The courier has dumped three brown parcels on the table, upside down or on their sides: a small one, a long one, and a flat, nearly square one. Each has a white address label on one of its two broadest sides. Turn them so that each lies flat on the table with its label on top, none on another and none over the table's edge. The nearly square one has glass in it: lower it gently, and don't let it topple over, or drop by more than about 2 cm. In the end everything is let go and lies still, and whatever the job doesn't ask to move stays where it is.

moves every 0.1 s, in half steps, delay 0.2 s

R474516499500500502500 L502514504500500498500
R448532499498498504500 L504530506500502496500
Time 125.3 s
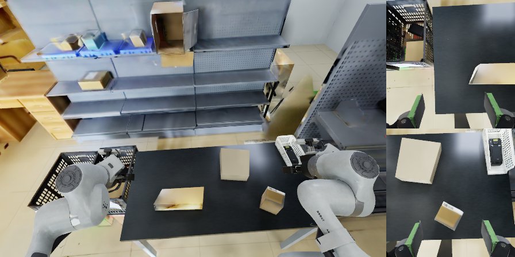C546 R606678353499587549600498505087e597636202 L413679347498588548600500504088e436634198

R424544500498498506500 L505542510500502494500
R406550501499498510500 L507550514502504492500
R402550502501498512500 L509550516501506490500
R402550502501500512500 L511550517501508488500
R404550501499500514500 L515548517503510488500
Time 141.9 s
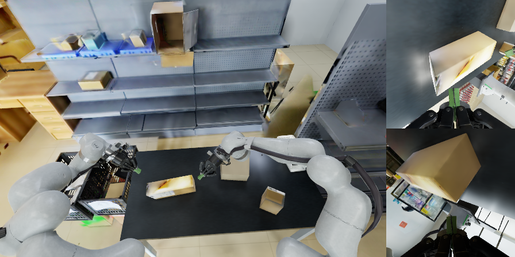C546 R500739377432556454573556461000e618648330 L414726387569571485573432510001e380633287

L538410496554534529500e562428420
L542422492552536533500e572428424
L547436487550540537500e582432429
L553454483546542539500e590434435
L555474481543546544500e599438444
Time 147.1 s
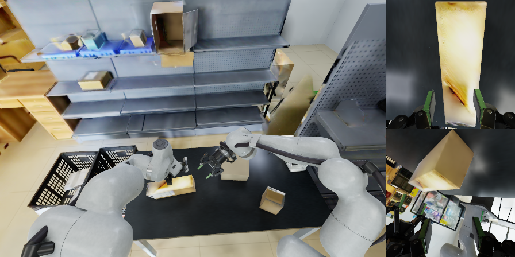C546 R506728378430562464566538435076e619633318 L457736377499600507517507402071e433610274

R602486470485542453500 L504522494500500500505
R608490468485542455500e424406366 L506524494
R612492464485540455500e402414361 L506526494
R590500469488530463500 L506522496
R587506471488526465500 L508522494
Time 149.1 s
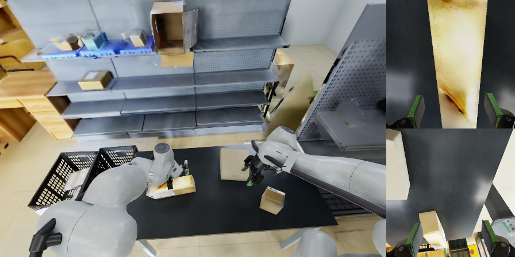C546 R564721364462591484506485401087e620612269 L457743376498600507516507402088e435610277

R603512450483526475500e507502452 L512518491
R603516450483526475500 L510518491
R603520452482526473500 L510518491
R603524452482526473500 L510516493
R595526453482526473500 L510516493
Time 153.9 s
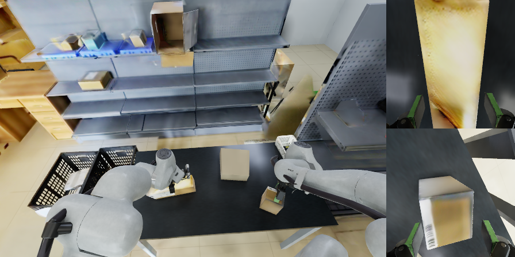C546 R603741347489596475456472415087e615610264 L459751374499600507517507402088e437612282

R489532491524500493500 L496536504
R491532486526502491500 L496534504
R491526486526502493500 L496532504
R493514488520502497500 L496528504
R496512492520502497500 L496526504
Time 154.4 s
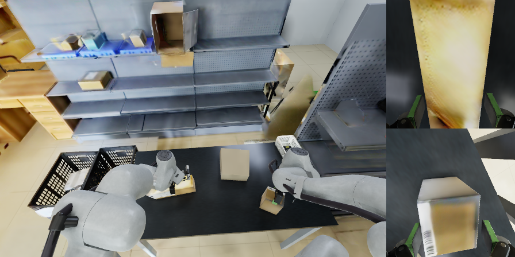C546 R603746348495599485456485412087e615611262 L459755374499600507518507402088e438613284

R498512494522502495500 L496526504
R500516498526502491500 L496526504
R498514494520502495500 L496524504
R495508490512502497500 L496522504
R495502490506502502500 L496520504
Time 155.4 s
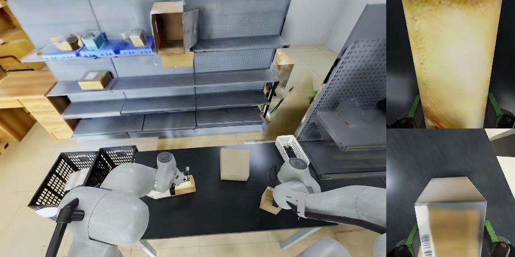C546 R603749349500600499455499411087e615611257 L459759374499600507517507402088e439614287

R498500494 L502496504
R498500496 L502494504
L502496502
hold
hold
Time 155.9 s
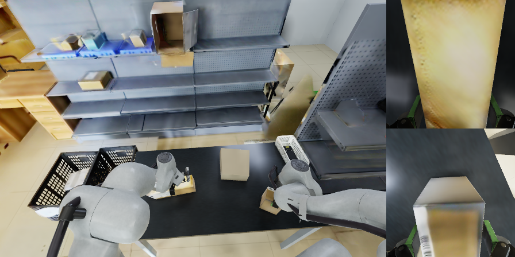C546 R603749348499600501455500411087e616611255 L458759375499600507517508402088e440614288

hold
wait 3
R500502500500500498460 L500500496498500500460
R500502500500500498460 L500500496498500500460
R500502498498500498460 L500500498498500500460
R502504500500500500460 L500500496498502500460
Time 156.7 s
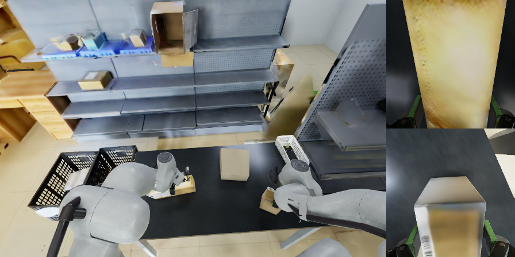C546 R602749348500600501455501411079e616611255 L459759375499600507517507402077e440614288

R502504500500500500460 L500500496498502500460
R502504500500500500460 L500502496498502500460
R502504500 L500502496498500500460
R502504500 L500502496
R502504500 L500502496
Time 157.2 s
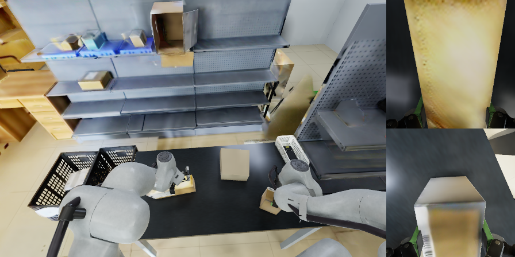C546 R602749348500600501455501411079e616611255 L459758375499600507516507402076e439614288

R502504500 L500502496
R502504500 L500502496
R502504500 L500502496
R500504500 L500502496
R508482508500492500490 L504476498494492498490
R517458517500484500490 L508452500490486499490
R528458528500470498490 L514448503482474495490
R540456542500460500490 L519448515482464493490
R545458550506456500490 L522452527481456491490
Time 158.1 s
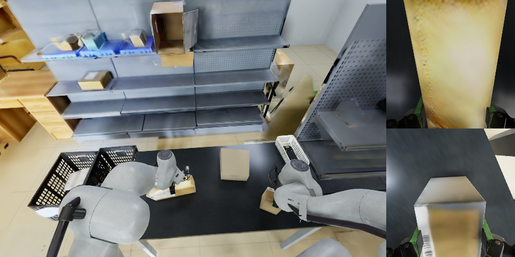C546 R604748348501600500459500409079e616611255 L459757373499600499521499402076e439614288

R543460550512454497490 L520460535481452491490
R541464544520452497490 L516470541479450489490
R536464540526452497490 L512480543479450489490
R536464534530452500490 L509486546479450489490
R535464524532454502490 L505488546479450489490
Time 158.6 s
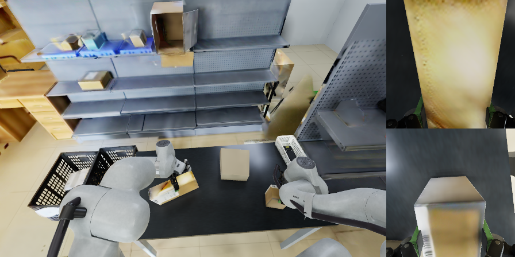C546 R612746354503600506485507401079e618612254 L464751372510598482544480413076e439615290

R539462518536456506490 L502488544479450487490
R541462516539456508490 L500488544481450485490
R543462514541456510490 L496488542481450485490
R545462513541456512490 L492488539481450485490
R549462515543458512490 L488488535481450483490
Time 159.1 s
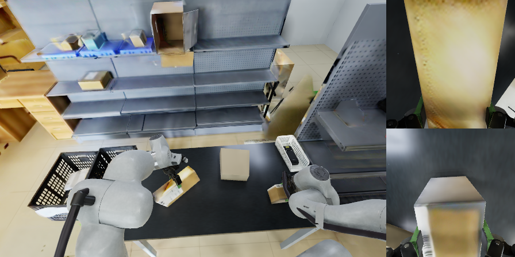C546 R621746355497597526514526404079e623616246 L467751374530591471563458435076e439619297

R551464517543460514490 L486488533483450481490
R551466517545460515490 L484490531483450481490
R547468519545462517490 L480492527483450481490
R545470523545462521490 L477494523485450479490
R548468529547464523490e604682362 L477496521485450477490
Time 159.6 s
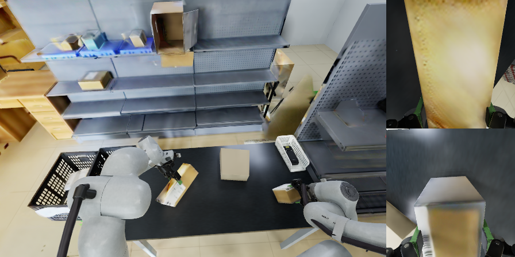C546 R631746353485590541531544416079e632625234 L467750376550581471569442457076e436621302

R552472531546464525490 L475498513487452477490
R552474531546466527490 L472500506487452475490
R548480527548470529490 L472504498490454472490
R544484526550474531490 L472508494492456472490
R533492516552482535490 L469514490494458470490
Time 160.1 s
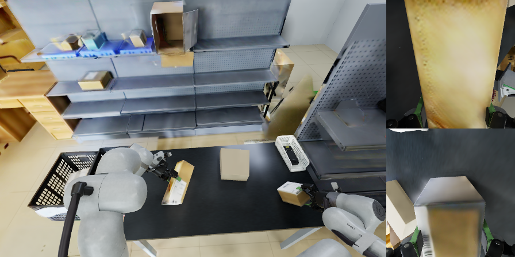C546 R642748353465575556540566436079e644652214 L467750378574565484564424485076e431623305

R524496507552488537490 L469520486494458470490
R516500499552492537490 L469526486494462468490
R510504495550494535490 L469528484496468470490
R504504496544496532490 L471526488497476476490
R500504500538494526490e477602475 L473524491497484482490
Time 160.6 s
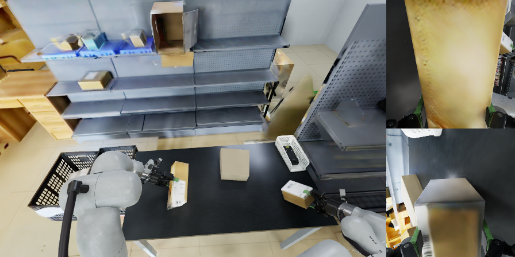C546 R648753351453555569531583454079e645677202 L465753376588548500548412499076e426625307

R496504502531494522490e490568493 L476518495497490486490
R494502504525492519490 L480514497497494488490
R494500502521492515490 L480512501497496490490
R494502502519492515490 L478514505497498490490
R494504500519492515490e508524508 L478516505498498492490
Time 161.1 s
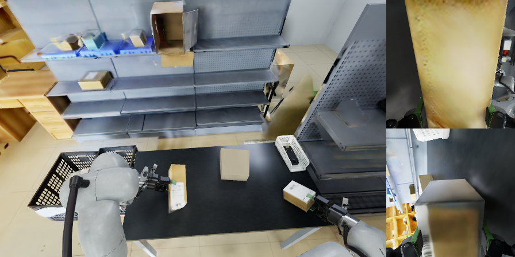C546 R650756350449539577522592467079e641691197 L463757374593537505537407501076e422629312

R494508500521492515490e508522508 L478518505498498492490
R492506500517492513490 L480516505498498494490
R492502504513492509490 L484510503
R490498507510492505490 L486506503
R490498507508492506490 L488504503
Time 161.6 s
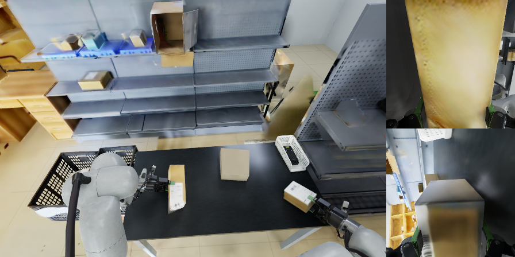C546 R651758349447532579517595473079e641694197 L462759375595532506532405501076e420633316

R490496507508492506490e515504511 L488502501
R490496507508492506490 L488502501
R490496507506492504490 L490502499
R492494506504494502490 L492502498
R494492504 L496502496
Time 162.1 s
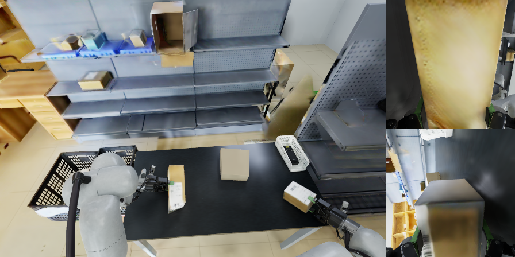C546 R650758349445529578516596476079e641694197 L461759375595531507531405501076e420633316

R496492502 L498502496
R500492500 L500502496
R504492500 L500502496
R504492498 L500502496
R504492498 L500502496
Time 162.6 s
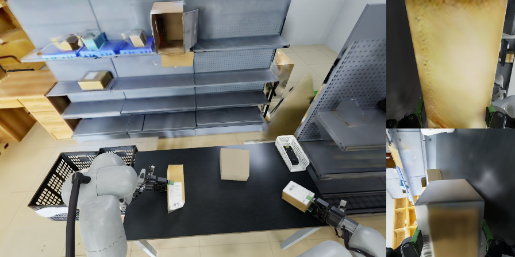C546 R649758350443528577517596477079e643694198 L460759376595531507531405502076e419633316

R504492498 L500502496
R504492498 L500502496
R504492498 L500502496
R504492500 L500502498
R502492500
R498492502
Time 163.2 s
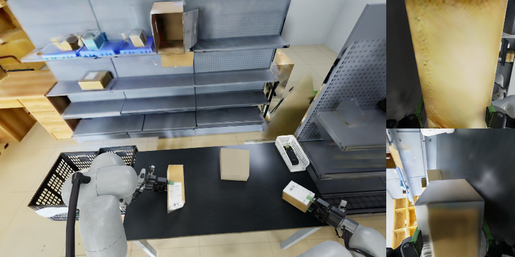C546 R650758349444528578517596477079e643694198 L460759375595532506532405502076e419633316

R496494502
R494496502
R494496502
R496498500
hold
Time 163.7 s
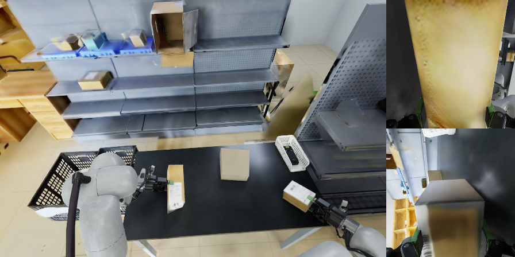C546 R649757349444528578517596477079e642694198 L460759375595532506532405502076e420633316

hold
hold
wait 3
R500500502500500502514 L500502498500500500514
R500500502500500502508 L500502498500500500512
R500500502500500502508 L500502498500500500512
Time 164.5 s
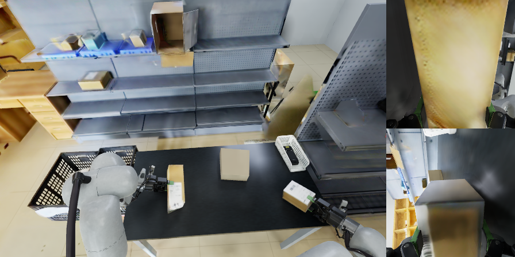C546 R649757349444528578516596478079e642694198 L460759375595532506532405502076e420633316

R500502500500500500505 L500502498500500500508
R502504500
R502504500
R502504500
R502504500
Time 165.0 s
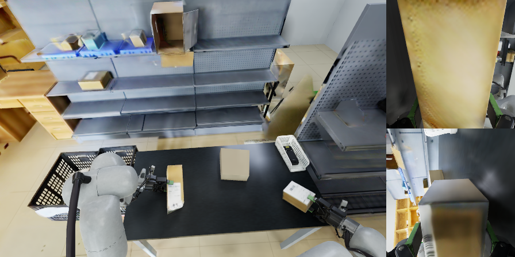C546 R649757349444527578516596478087e641694197 L460759375594532506532405503088e419633316

R502504500
R502504500
R502504500
R513504485 L480502499
R522504471 L464502498
R537504452 L440500497
R547504437e477464483 L426498498
R539456438500494496500e471436482 L430456502504502498500
R523412443500488492500 L442416507506504500500
R487384455495474482500 L471380516510508503500
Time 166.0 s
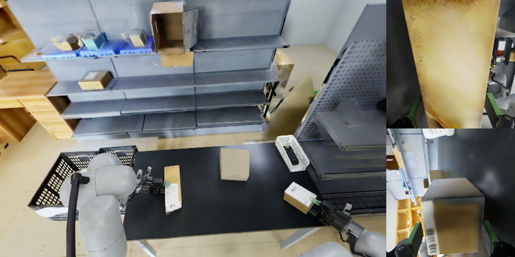C546 R654755344444525579514597479087e638692195 L452760373594535505535406503088e418632314

R458378462493464474500 L495356520511510511500
R423398480488456471500 L527352524511512515500
R404418495486454471500e519388525 L549360521511512517500
R400444510484456473500 L569388518511510517500
R403462520485458475500 L577416518509510520500
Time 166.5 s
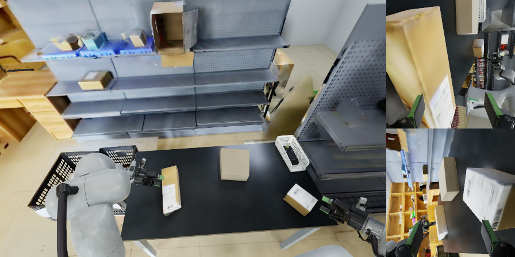C546 R650730339434531568531594487087e635683193 L449738377592539502539408493088e419624304

R419480523487464479500 L569442516507508516500
R424488530487466481500 L571458518505506516500
R424494536489466483500 L571464524505506516500
R426496536489466483500 L572468526505506516500
R424502542489466481500 L580468532505506516500
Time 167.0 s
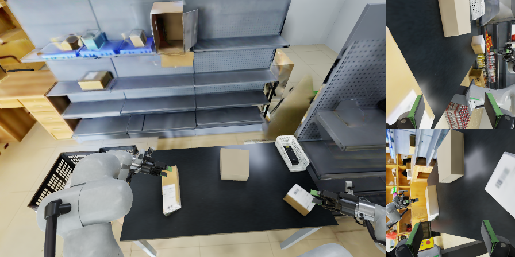C546 R634722343426542552546589493087e641675199 L463726381588547499547413483088e426616293

R424506546489466479500 L584470537507506516500
R427512550489468477500 L586472541507506516500
R450518539489476481500 L564478534505504512500
R456524545491478478500 L566484536505504510500
R461530550491478476500 L568490540505504510500
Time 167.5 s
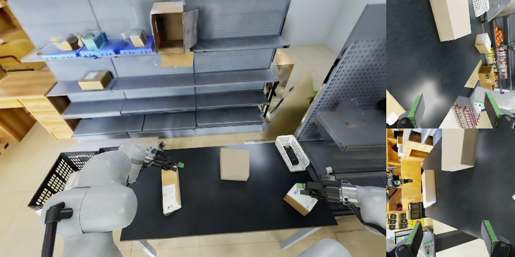C546 R619719351421549536553585502087e652671209 L479721385584555497552418476088e430615290

R455530561493476474500 L581492546505504512500
R467530552493480476500 L568494540503502510500
R465534560493480474500 L575504544503502510500
R466540566493480474500 L577514548503504510500
R462544572494478472500 L585522551503504512500
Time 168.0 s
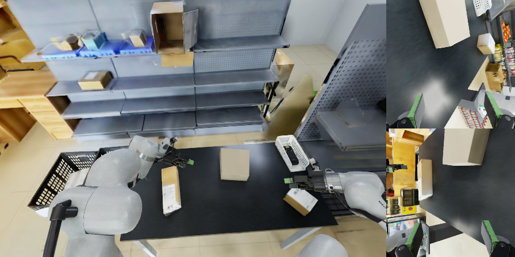C546 R609720358420554525558581509087e661666223 L491719388581559497556422470088e434615291

R473540560495482476500 L569520548501504510500
R474548566495482474500 L573528548502502508500
R476554571497480474500 L575534550502502508500
R472560580497480474500 L583540551503502510500
R480552567497484476500 L571532546500502508500
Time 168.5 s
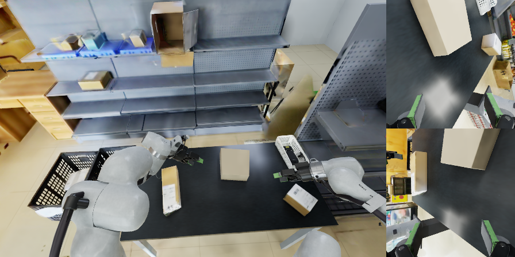C546 R601724368422561515562577515087e668662241 L503723393577564496559427465088e438618295

R482558573499482476500 L571542544500502506500
R488564577499482476500 L567550544502502506500
R490568579501482476500 L567558544502502508500
R494558570501484478500 L558552541502502506500
R500556564503484480500 L550552537
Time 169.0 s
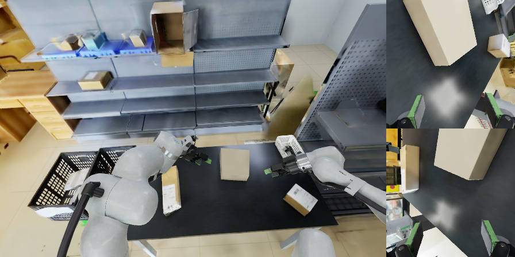C546 R594731378425566506565573520087e671661260 L515731396573568495561431461088e443622302

R507550558505486480500 L538548534500500504500
R515548549505488480500e482478573 L528546530
R516544543505488482500 L526540529
R516540539505490482500 L523534525502500502500
R516534535505490482500 L523528525
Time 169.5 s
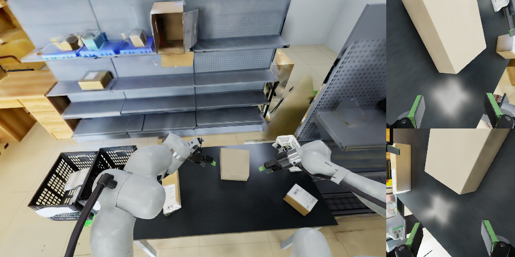C546 R592738386427568501566571523087e671662274 L520739398571570495563433460088e447627307

R514530531505490484500 L521524523
R514528529505490484500 L521522523
R514528529505490484500 L521524523
R514528529505490484500 L521524523
R513524525505490484500 L519518521
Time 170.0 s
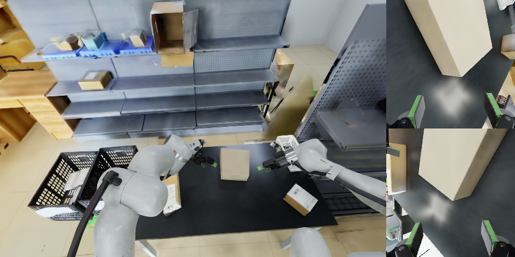C546 R592742390428569500567570524087e671662279 L521744399570571495564434460088e448629309

R513518519505490486500 L519512521
R513514515505490486500 L517508521
R513512513505492486500 L517504521
R513512511505492486500 L515504521
R513512511505492486500 L515504519
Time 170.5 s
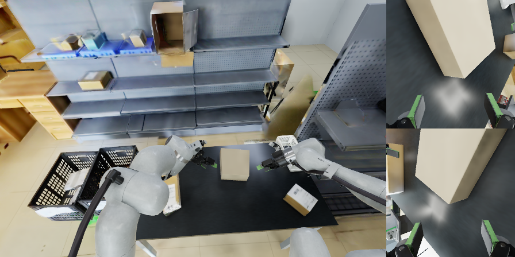C546 R592744391428570500567570525087e670662281 L522745399570571494564434460088e449630310

R511510511503492488500 L513504517
R508506508501494490500 L511504513
R506504504502496494500 L504502508
R504502500 L502500504
R504502496
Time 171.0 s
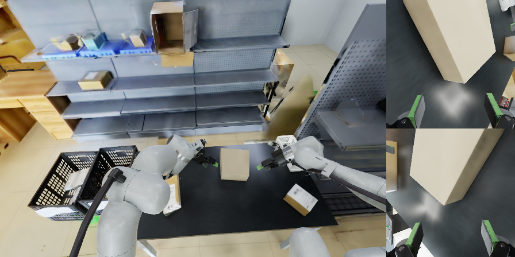C546 R594745393433574499571565529087e669661283 L524746402570571495563434459088e449631312

R502500496 L498494498
L498494498
R498498498 L498494498
R498496498 L498496498
R498496498 L500496496
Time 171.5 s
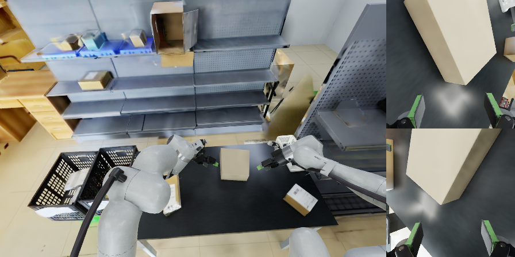C546 R594746393434575498571564529087e668659284 L524746402571571495563434459088e449632312

R496496498 L500496496
R496496498 L500496496
R494496498 L500496496
R492496498 L498496496
R492496498 L498498496
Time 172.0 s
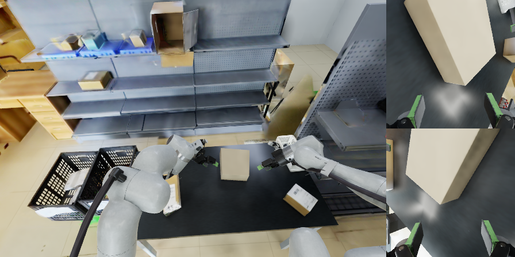C546 R595745393433575499571564529087e669660284 L524746402571570496563434459088e449632312

R494496498 L498498496
R496496498 L498498496
L498500494
L498500494
L498500494
L498500496
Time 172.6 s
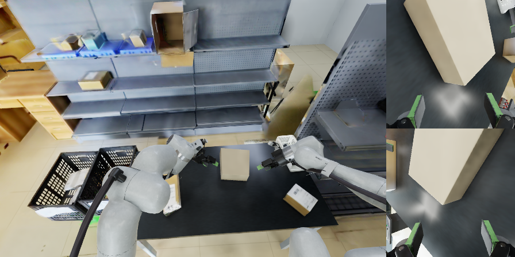C546 R594745393432574499570565529087e669661283 L524746402571570496563434459088e449632312

hold
hold
hold
hold
R498532502498500498460 L502530500500502502460
R496562502498500498460 L504560498500502502460
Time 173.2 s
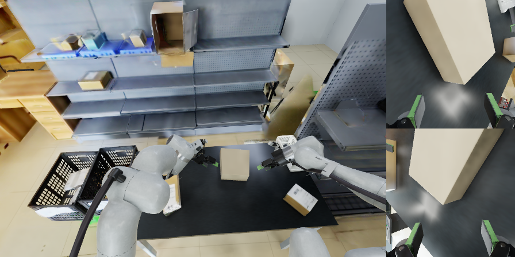C546 R594745393432574499570565529087e669661283 L524746402571570495563434459088e449632312

R494580502498502500460 L504580500502502500460
R482594509500502502460 L512602503502500500460
R475596515502502502460 L520610507502500500460
R475572517504502502460 L521586511502500502460
R469554520504502502471 L533566516502500500467
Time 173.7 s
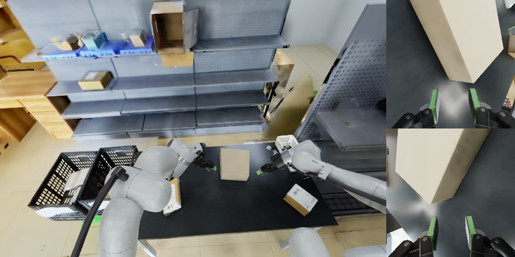C546 R594757391433575497571565528029e669664286 L524756399571570495563434459033e450635315

R467540522504502502486 L543548522502500500481
R465530524502502500495 L553532523504500500493
R463524522 L555526521
R469518522 L551524519
R473514522 L545520517
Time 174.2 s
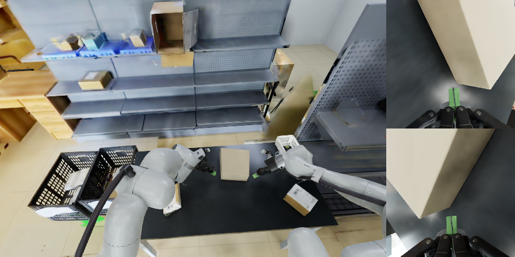C546 R587764391432573497569566530000e669669290 L529764398571571494563434459001e453640318

R481512521500506496500 L539518518
R483510519500506496500 L535518518
R485510519500506496500 L535516520
R485510517500508496500 L535518518
R483510517500508496500 L535518518
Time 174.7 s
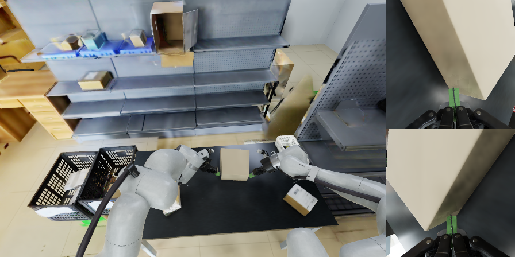C546 R582764392432573496569566531000e668669294 L534764397571571494562434457001e455641319

R485510515500508498500 L531518518
R489510513500506498500 L527518519
R489510513500506498500 L527516519
R489510513500506498500 L527516519
R489510513500506498500 L527516519
R489510513500506498500 L527514517
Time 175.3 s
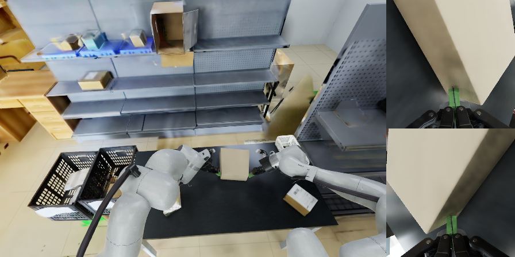C546 R581764393432574497569565531000e668669295 L535765398570571495563435458001e455642319

R487508511 L527512511
R486506507 L524508507
R486502505 L524504503
R486502503 L524502501
R486500503 L522502499
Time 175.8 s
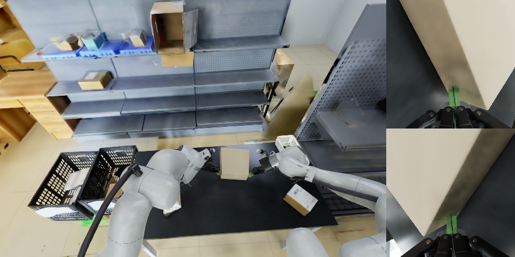C546 R581766394432574499570565529000e668669294 L535766400570571496564435459001e456643320

R486500503 L522502499
R486500503 L522502499
R486500503 L522500499
R486500503 L522500499
R486500503 L522500499
R486500503 L522500499
R486500503 L522500499
R486500503 L522500499
R479494477 L518496469
R473488453 L513490441500500498500
R468488426498496500500 L509488411500498498500
R464486400498494500500 L503486384
R464486394496492502500 L501486370498504500500
R462484390496492502500 L498486356498506500500
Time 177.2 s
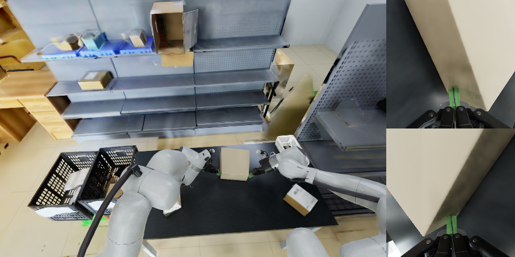C546 R581766390433575500571564529000e669668292 L535766397570571500566435462001e456641318

R462482392498492502500 L498480354498506498500
R463482404500494502500 L498478362500506496500
R462480402500494502500 L498476362500506496500
R462480402500494502500 L498474362500506496500
R463480408500494502500 L501472370500506496500
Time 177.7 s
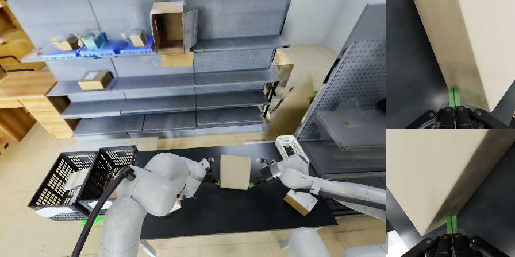C546 R578766373434575496570564531000e670663282 L532768378569572502568436465000e455633311

R463480406500494502500 L501472368500508496500
R463480404500494504500 L500470366500508494500
R463482410500494504500 L501470374502508494500
R465484410500496504500 L503470378502506494500
R465486416500494504500 L504472388502506494500
